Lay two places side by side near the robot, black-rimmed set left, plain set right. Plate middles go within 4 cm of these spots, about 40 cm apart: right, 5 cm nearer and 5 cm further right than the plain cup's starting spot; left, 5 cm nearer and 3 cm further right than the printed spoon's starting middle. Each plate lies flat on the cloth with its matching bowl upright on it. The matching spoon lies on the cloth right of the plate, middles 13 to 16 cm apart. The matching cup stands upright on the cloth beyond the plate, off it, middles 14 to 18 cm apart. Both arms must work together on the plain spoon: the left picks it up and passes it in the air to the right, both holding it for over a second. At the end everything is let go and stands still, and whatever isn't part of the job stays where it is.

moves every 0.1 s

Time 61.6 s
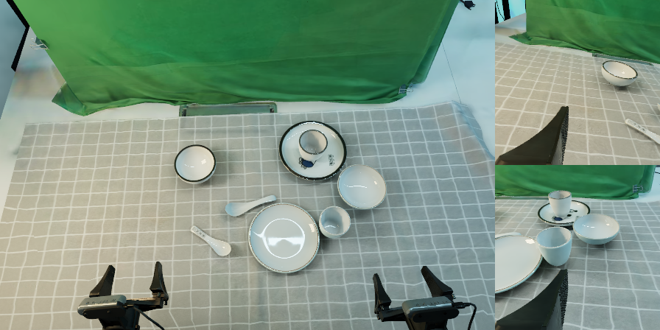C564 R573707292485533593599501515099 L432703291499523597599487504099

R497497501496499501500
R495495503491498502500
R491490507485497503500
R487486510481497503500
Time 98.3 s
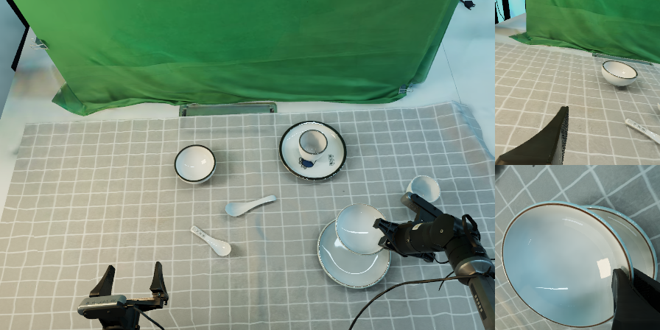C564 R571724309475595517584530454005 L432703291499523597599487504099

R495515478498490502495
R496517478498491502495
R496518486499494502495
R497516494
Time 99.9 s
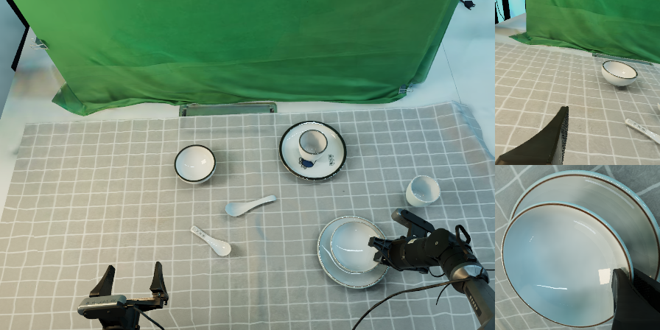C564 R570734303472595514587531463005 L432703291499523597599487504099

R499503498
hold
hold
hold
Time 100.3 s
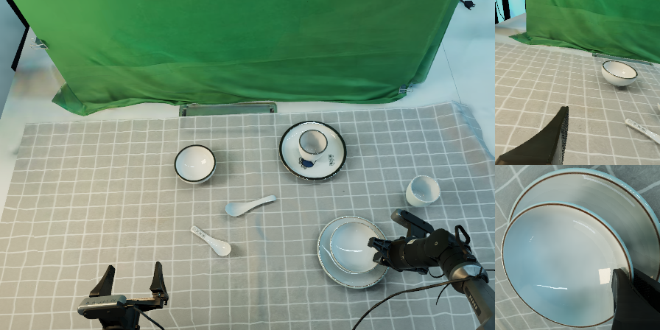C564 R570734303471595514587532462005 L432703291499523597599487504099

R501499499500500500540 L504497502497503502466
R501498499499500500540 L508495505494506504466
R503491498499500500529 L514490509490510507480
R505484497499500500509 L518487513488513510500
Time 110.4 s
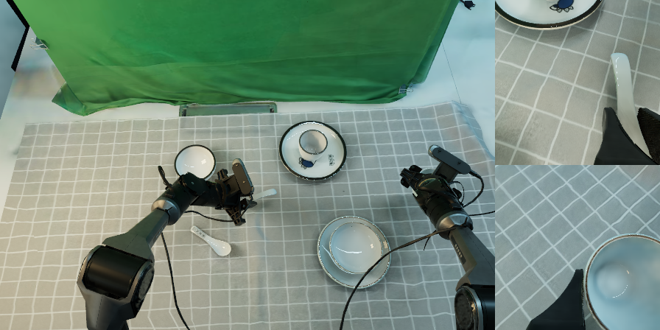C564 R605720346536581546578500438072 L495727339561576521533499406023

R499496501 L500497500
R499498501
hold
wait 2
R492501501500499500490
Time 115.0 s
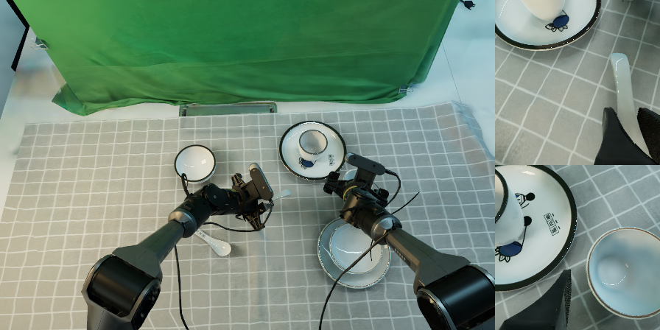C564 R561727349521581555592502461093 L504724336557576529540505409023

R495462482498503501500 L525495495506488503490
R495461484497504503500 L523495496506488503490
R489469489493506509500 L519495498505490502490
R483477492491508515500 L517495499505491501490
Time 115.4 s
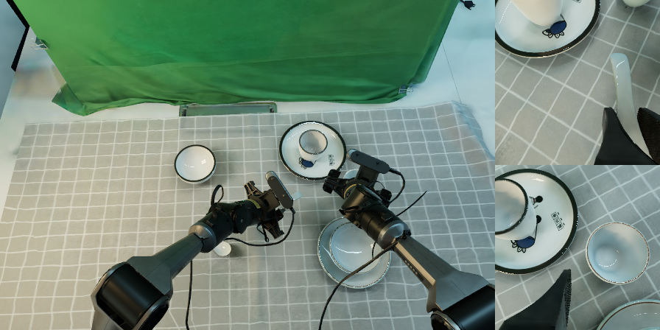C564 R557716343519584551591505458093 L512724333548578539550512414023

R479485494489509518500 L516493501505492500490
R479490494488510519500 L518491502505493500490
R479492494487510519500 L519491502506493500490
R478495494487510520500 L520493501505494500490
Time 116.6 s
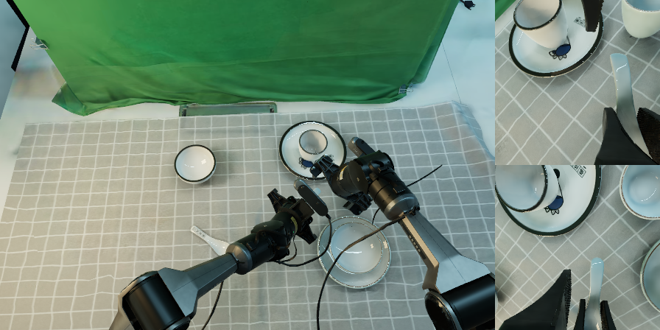C564 R542712339487596523570525433093 L525719331535574557565525428023

R493496499496503507500 L511500498502497500490
R493496499496502506500 L511500498
R495496500497501504500 L508500499
R497496500498501503500 L506501500
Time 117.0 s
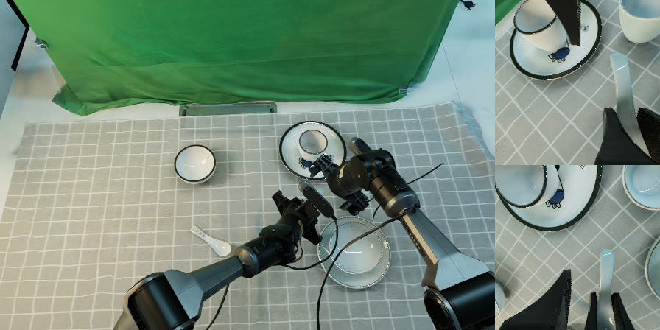C564 R540712338484597520567526431093 L527719331533574559566526430023

R498497500 L504502500
R499497500 L504502500
R499497500 L504502500
R499497500 L504502500
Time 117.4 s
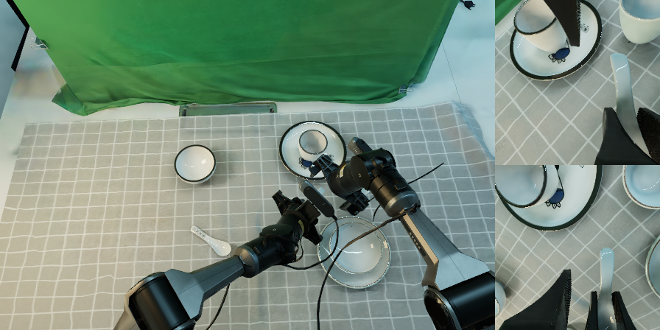C564 R540712338483597520567526430093 L527719331533574559567526430023

R499497500 L503502499
R499498500 L503501499
hold
hold
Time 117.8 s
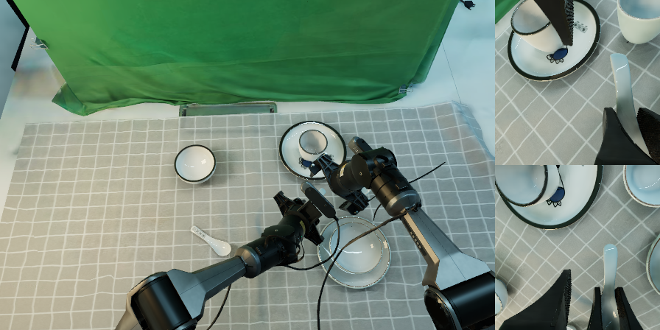C564 R540711338482596520566527430093 L528719331533574559566526430023

hold
hold
R500500500500500500460
R500500500500500500460
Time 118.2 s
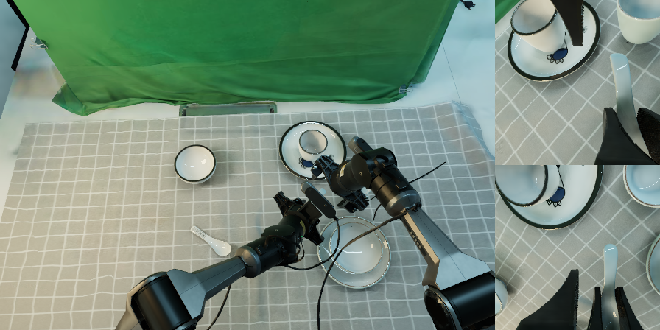C564 R540711338482596520566527430070 L528719331533574559566526430023

R500500501500499500460
R500500500500499500474
R500500500500500500486
hold
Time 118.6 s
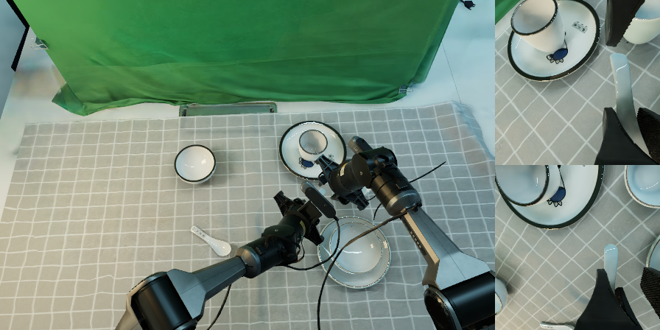C564 R540711338482596519567527431034 L528719331533574559566526430023

hold
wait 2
R498509503
R496516504
R496518505
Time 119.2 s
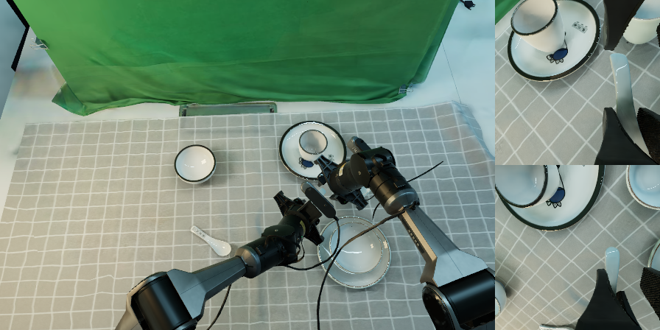C564 R540713339482597519567526430034 L528719331533574559566526430023

R495519505
R495517504
R495515503
R496513502
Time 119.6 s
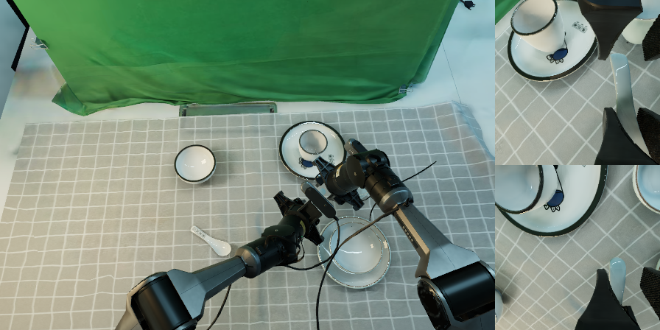C564 R539718341482597519566526430034 L528719331533574559566526430023

R496512501
R496512501
R496512501
R496510501
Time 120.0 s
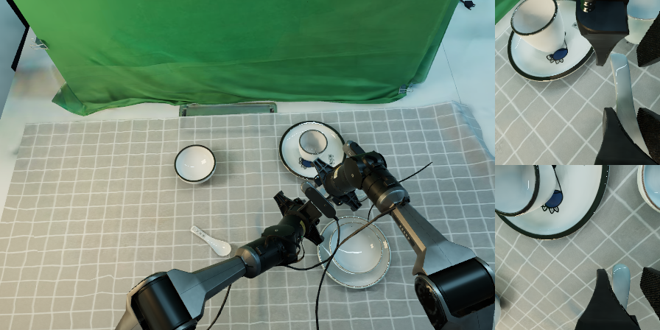C564 R539721341482597519566526430034 L528719331533574559566526430023

R496507500
R497505500
R497504499
R497503499
R498503499
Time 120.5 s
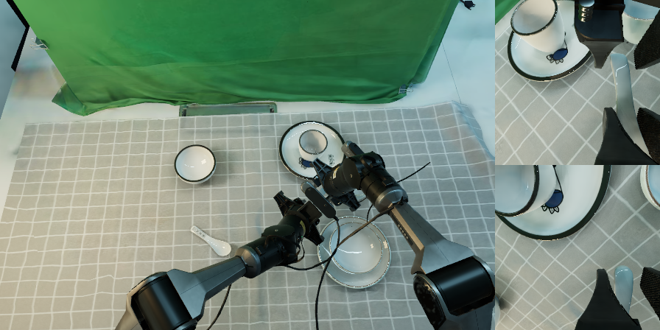C564 R539722342482596519566526430034 L528719331533574559566526430023

R498503499
R498503499
R499502500
R499501500
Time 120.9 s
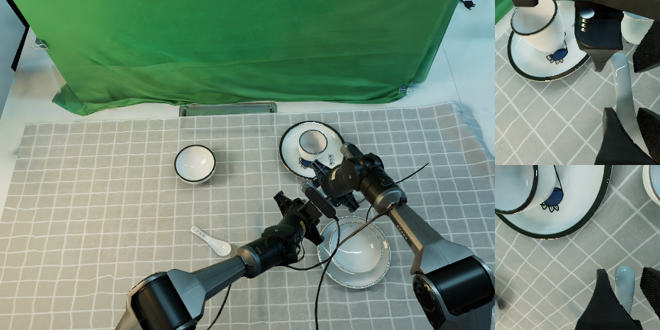C564 R538722341482596520566527430034 L528719331534574559566526430023

hold
hold
hold
R500500500501500499466
R500500500501500500466
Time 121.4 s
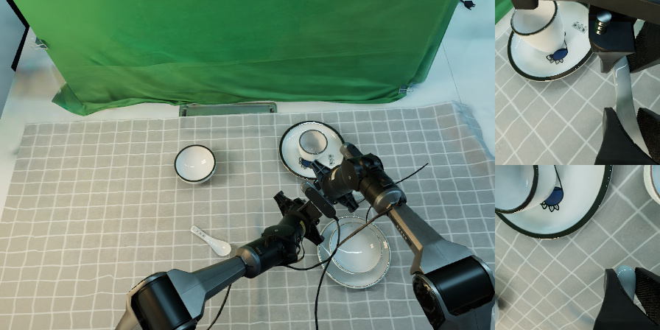C564 R538723341482596520566527430018 L528719331533574559566526430023

R501500500500500500480
R500499500500500500485
R500499500500500499485
R500499500500500500485
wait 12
L499499500500500501523
L499497499500500501523
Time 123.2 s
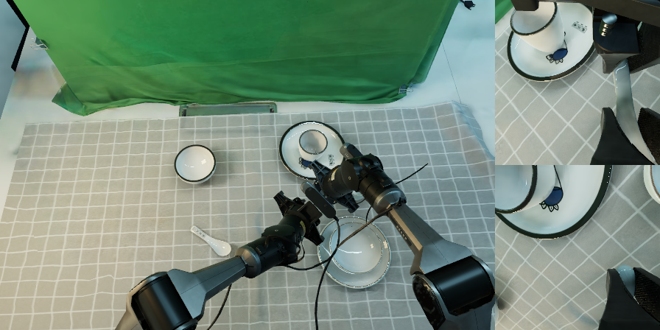C564 R538723341482596520566527430016 L528719331534574559566526430034

L496492494500500501518
L493489490
R508497498500497499490 L488484485
R516496495500494497490 L484484481
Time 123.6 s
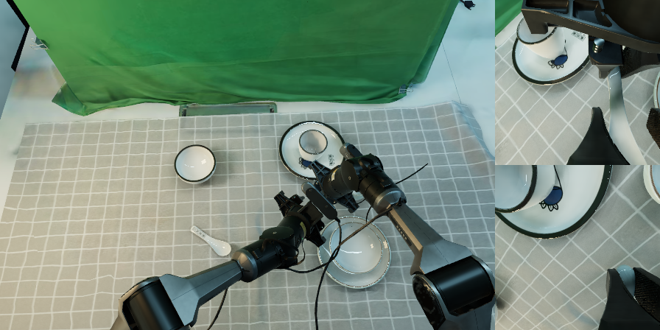C564 R538722341482596520567527431016 L528713328535572560566526430044

R527494490499489496490 L478486479498501505500
R536493487498486495490 L475488480497504508500
R541494484497485494490 L471496484496507512500
R541495483497484494490 L470503488495510515500
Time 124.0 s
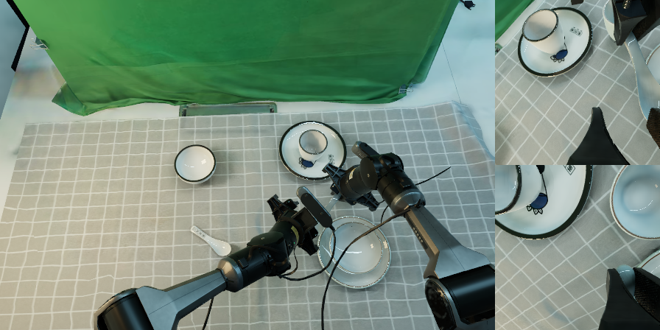C564 R549720338485597516578522441015 L523707322535575556560528425044

R541496482497484494490 L469510491494512516500
R542498482497483494490 L468512494494512517500
R542500482497483494490 L468513494494512517500
R542501482497483494490 L469512493494512517500
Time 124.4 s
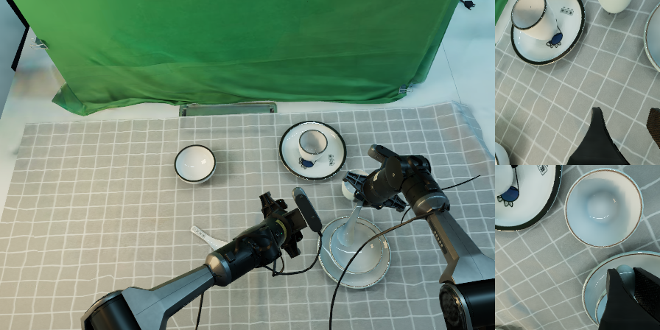C564 R561718334487599511588516455015 L515709321530582548543533416044

R542503482497483494490 L470512493494512516500
R543505483497483493490 L470512493494513516500
R543509483497483493490 L470511493494513516500
R542513483497484493490 L470511493494513516500
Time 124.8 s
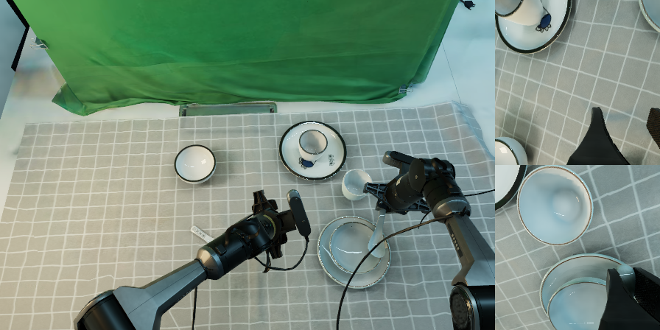C564 R574720329491599507595510471015 L508711320523589540525535410044

R541518483497484494490 L470510493494513516500
R539521484498485494490 L470509493494513516500
R537525486498485494490 L471508493494512516500
R535527489499486494490 L472507493494512515500
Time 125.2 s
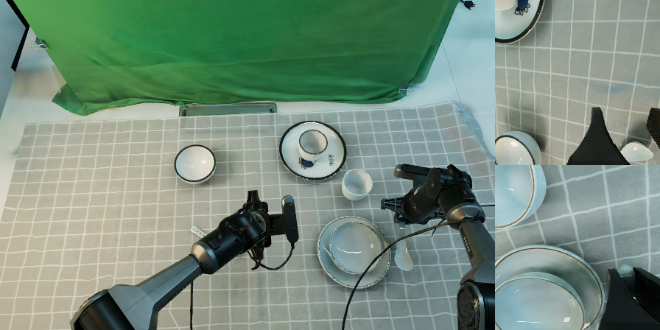C564 R586726324495600502599505485015 L500713318513593533506533406044

R525520494500490496490 L480505495495508510500
R521522495499492497490 L482504495495508509500
R518524495499493497490 L483504495496507509500
R518525494499493497490 L482504495496507509500
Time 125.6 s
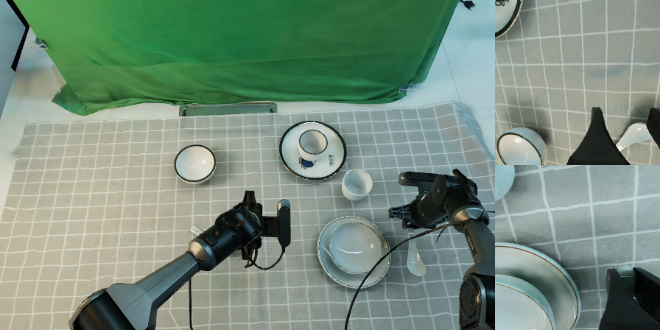C564 R592732323498600502600502494015 L495714317507595529494530405044

R514519495499495497490 L486503496496505507500
R510517496500497498490 L490502497497503505500
R507517498 L493502497498501503500
R505517498 L494502497
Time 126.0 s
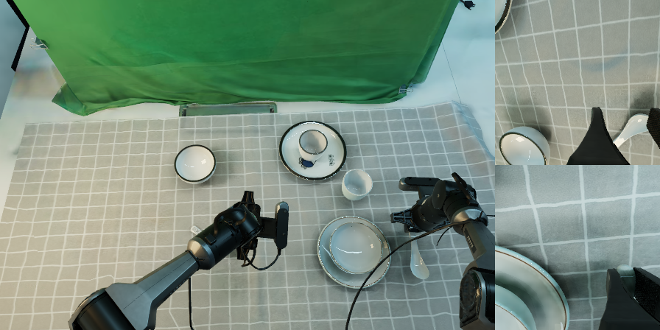C564 R594736322499600502600501497015 L493714317505596528489528405044

R505516498 L495502497
R504515497 L495502497
R504514497499498499490 L495502498
R504514497 L496502498
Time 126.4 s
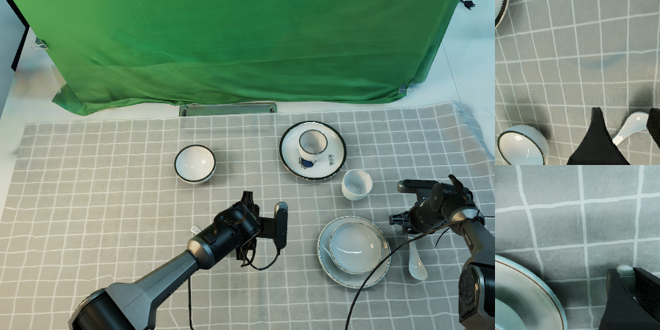C564 R594739322499600502600501497015 L493714317504596527490527404044

R504513497 L497502499
R504510497 L498501499
R504508497 L499502499
R504506497 L499502499
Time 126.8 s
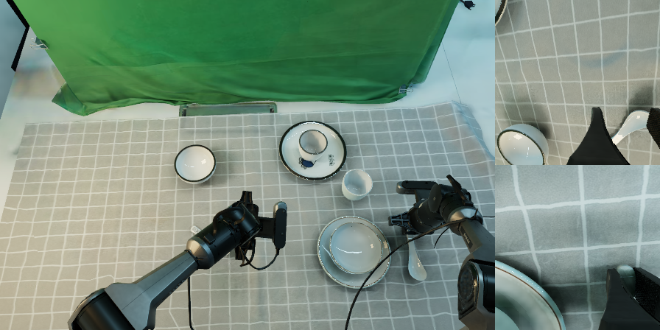C564 R594741322499600502600501497015 L492714317503596527489527404044

R504506497
R504505497
R504505497
R503504497
